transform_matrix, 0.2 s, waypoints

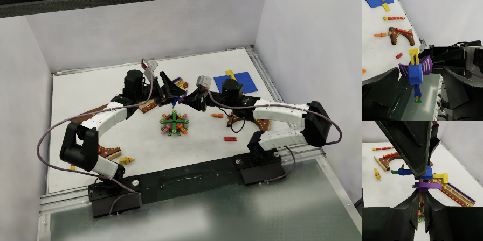R 195 -35 255, 45 89 -6, 88 -43 22, 6. L 209 -7 278, 26 -95 -19, -44 -29 85, 82. Camera -595 162 1148, 61 -14 -78, -22 -98 0
right matrix: -0.170 0.875 0.453 0.195 0.157 -0.430 0.889 -0.035 0.973 0.222 -0.064 0.255; gripper: 0.006
left matrix: 0.861 -0.437 0.259 0.209 0.138 -0.288 -0.948 -0.007 0.489 0.852 -0.188 0.278; gripper: 0.082

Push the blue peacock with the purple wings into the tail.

right matrix: -0.173 0.876 0.451 0.195 0.152 -0.429 0.891 -0.034 0.973 0.222 -0.059 0.257; gripper: 0.000
